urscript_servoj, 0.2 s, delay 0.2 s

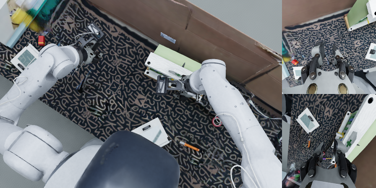R joints -154 76 148 -77 -7 -57 35, 419 -2 232, -18 29 -94, 90 44 -4, 28. L joints 98 -43 -106 -125 37 1 -68, 398 346 218, 60 -16 -79, -26 -97 0, 21. Camera 185 14 1272, 14 9 -99, 53 -85 0
servoj([-2.6857, 1.3259, 2.5787, -1.3411, -0.1207, -0.9936, 0.6120]) # right
rq_move(196) # right
servoj([1.7171, -0.7513, -1.8461, -2.1817, 0.6437, 0.0116, -1.1872]) # left
rq_move(211) # left

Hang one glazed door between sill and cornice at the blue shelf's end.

servoj([-2.6521, 1.3713, 2.4145, -1.4145, -0.4133, -0.9972, 0.1760]) # right
rq_move(194) # right
rq_move(209) # left
